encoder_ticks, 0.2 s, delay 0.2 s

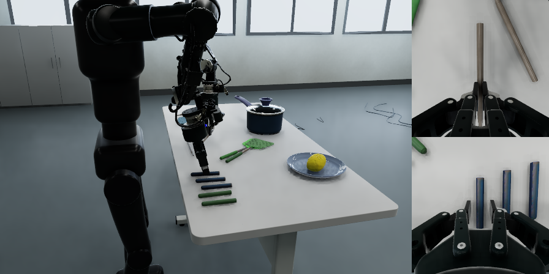R joints 89 -20 -55 110 -19 -24 -24, 264 -227 24, 25 -2 -97, -7 -100 0, 34. L joints -89 -1 35 -68 -52 17 34, 337 69 45, -3 -16 -99, -88 48 -5, 9. Camera 69 -1220 509, 18 92 -35, 98 -19 0
3066,1820,1420,3303,1827,1774,1771,34,1031,2040,2443,1275,1462,2245,2430,9

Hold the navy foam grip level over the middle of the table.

3043,1831,1419,3284,1824,1768,1776,0,1042,2130,2383,1120,1327,2425,2273,0
